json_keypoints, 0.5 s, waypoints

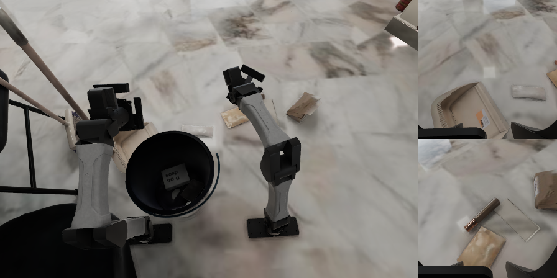R 489 -169 192, 64 -38 -67, -59 -80 -11, 63. L 337 250 307, 75 -2 -66, -2 -100 1, 73. Camera -95 -13 951, 47 0 -88, -5 -100 -2
{"right": {"points": [412.4, -124.0, 272.7, 513.0, -135.7, 196.1, 464.4, -202.3, 187.4]}, "left": {"points": [247.6, 251.8, 386.4, 336.4, 203.2, 307.1, 338.1, 295.9, 306.4]}}

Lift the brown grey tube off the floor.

{"right": {"points": [516.9, -60.4, 140.5, 618.3, -114.7, 87.8, 552.7, -156.1, 65.7]}}
